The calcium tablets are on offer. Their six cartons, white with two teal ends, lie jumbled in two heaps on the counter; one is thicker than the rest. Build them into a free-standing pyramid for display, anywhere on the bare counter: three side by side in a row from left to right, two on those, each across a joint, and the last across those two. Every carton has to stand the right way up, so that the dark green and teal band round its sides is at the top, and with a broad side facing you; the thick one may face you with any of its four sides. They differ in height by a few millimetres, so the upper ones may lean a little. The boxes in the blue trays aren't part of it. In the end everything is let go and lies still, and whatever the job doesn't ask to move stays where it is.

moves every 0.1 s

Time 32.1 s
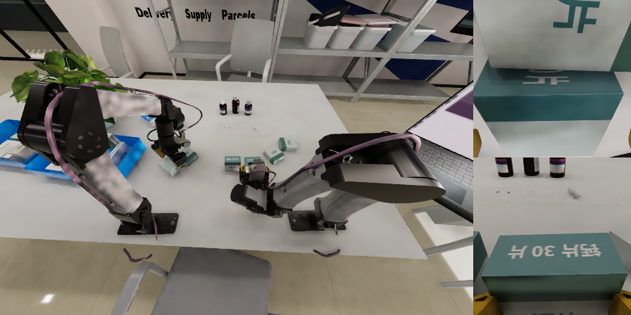C555 R517623328499518598600496502064 L426623332483595472585500448094

R496501500500500502500 L499509504
R496501500 L500507505
R496501500 L499506504
R496501500 L499506504
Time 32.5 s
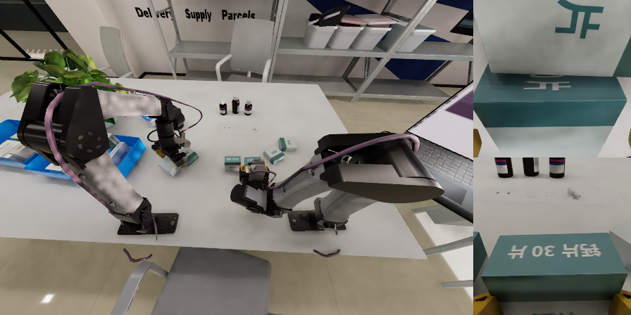C555 R517623328499518598600496501064 L426623332484595473585500448094

R496501500 L499506503
R496501500 L499505503
R496501500 L499505503
R496500500 L499505503
R497500500 L499505503
R497501499 L499505503
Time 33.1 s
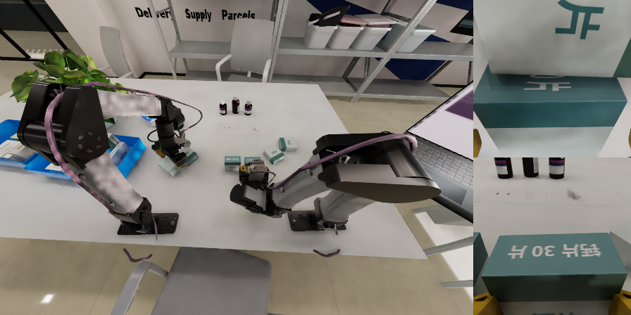C555 R517623328500517598600496501064 L426623332484595473585500448094

R497501499 L499505503
R497500499 L499505503
R497500499 L499505503
R497500499 L500504502
R497500499499499501490 L500503501
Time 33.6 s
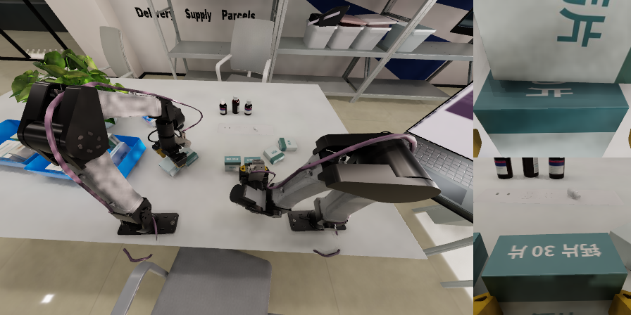C555 R517623328500517598600496501064 L426624333484595474585500447094

R497500499 L500503500
R498500499499499501504 L500503500
R498500500 L500503500
R498500500 L499503500
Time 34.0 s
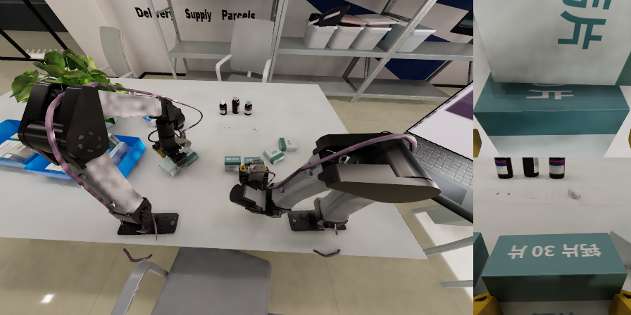C555 R517623328500518598600497501064 L426624333484595474585500447094

R498500500499499501490 L499502500
R498500500
R498500500499499501504
R498500500
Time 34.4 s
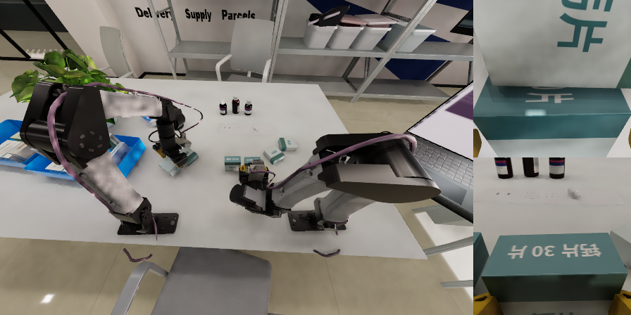C555 R517623328500518598600497501064 L426625333484595474585500447094

R498500500499499501518 L500500500499500500462
R498500499499499501517 L500500500499500500462
R499500500499500501511 L500500500500500500480
L500500500500500500493
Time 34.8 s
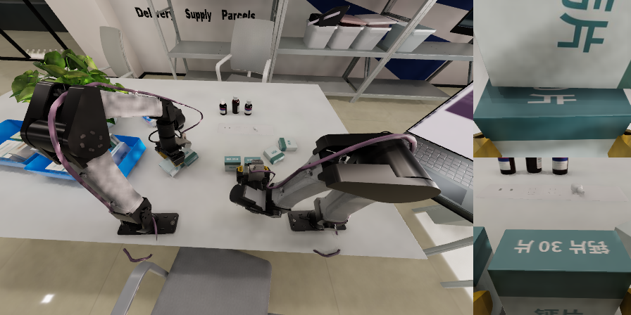C555 R516624328498520598600497503080 L426625333484595474585500447064

R501497500 L500500500500500500493
R501496500 L500500500500500500493
R501496501
R501496501
